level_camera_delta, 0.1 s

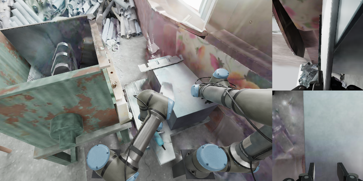R 519 853 558, 6 100 5, -29 -3 96, 40. L 202 928 683, 23 -6 97, 10 99 4, 7. Camera 920, -3 79 62, 100 3 0

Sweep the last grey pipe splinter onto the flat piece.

R500500500500500500499 L500500500500500500496
